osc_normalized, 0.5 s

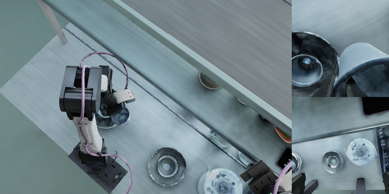R 255 -220 538, 41 16 -90, -14 -96 -23, 90. L 204 299 181, 6 -26 -96, -41 -89 22, 11. Camera 44 13 1305, 24 20 -95, 64 -77 0

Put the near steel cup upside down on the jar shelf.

[-0.035, 0.061, -0.042, 0.187, 0.049, -0.113, -1.00, -0.001, -0.348, 0.113, -0.176, -0.091, 0.030, 1.00]
